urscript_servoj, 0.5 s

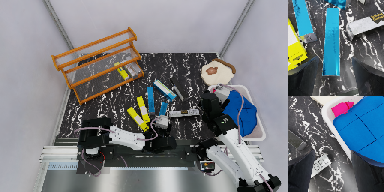R joints 21 38 38 -37 43 28, 230 -327 193, 79 -43 -43, -48 -88 -1, 67. L joints -89 103 55 -4 -64 -50, 148 -68 83, 91 -25 -33, -26 -97 1, 63. Camera -170 9 941, 51 2 -86, 1 -100 -2
servoj([0.3635, 0.6592, 0.6706, -0.6435, 0.7553, 0.4874]) # right
rq_move(52) # right
servoj([-1.5611, 1.7971, 0.9557, -0.0661, -1.1248, -0.8671]) # left
rq_move(64) # left

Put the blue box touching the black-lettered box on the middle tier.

servoj([0.3679, 0.6619, 0.6639, -0.6398, 0.7622, 0.4907]) # right
rq_move(50) # right
servoj([-1.5597, 1.7886, 0.9411, -0.0637, -1.1411, -0.8554]) # left
rq_move(65) # left
